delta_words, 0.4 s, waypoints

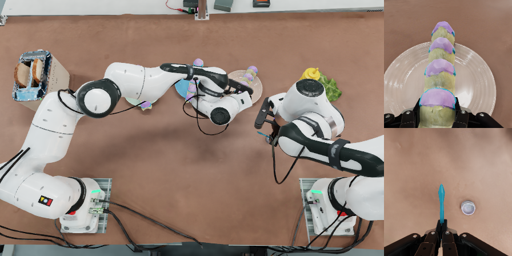R 306 900 253, 0 99 -12, 45 10 89, 4. L 204 1010 506, 34 72 61, 87 -1 -48, 47. Camera 1046, -2 95 32, 100 2 0

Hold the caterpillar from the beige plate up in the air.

R right 3 up 5 near 1 ccw 1 tipleft 1 close 4 L right 1 down 2 away 4 tipaway 1 close 1
